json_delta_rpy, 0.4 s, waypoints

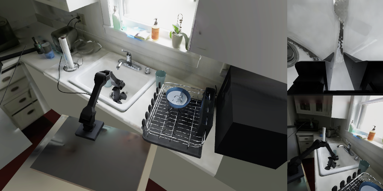R 361 -26 -172, -18 2 -98, -81 -57 13, 24. Camera -546 -543 1000, 67 20 -71, 29 -96 0

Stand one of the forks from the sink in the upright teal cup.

{"arm": {"position": {"x": -0.8, "y": -0.6, "z": -3.7}, "rotation": {"roll": 0.1, "pitch": 0.4, "yaw": -0.1}, "grip": 0.15}}
